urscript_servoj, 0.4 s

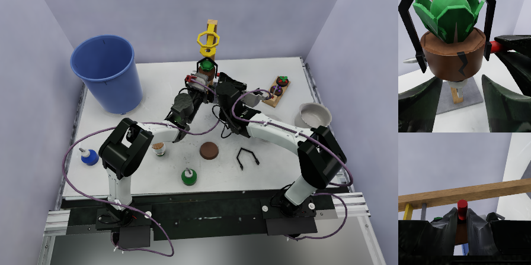R joints 40 94 63 15 51 104, 438 -84 265, 96 -22 -18, -17 5 -98, 14. L joints -40 111 61 59 -11 3, 456 -26 223, 87 -47 15, -47 -88 -3, 58. Camera -158 35 957, 47 -2 -88, -5 -100 0
servoj([0.6997, 1.6393, 1.0933, 0.2559, 0.8986, 1.8129]) # right
rq_move(216) # right
servoj([-0.7064, 1.9415, 1.0642, 1.0369, -0.1881, 0.0507]) # left
rq_move(93) # left

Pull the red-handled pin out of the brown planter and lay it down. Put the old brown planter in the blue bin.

servoj([0.6994, 1.6400, 1.0934, 0.2577, 0.8995, 1.8126]) # right
rq_move(255) # right
servoj([-0.7053, 1.9480, 1.0606, 1.0573, -0.1860, 0.0494]) # left
rq_move(252) # left
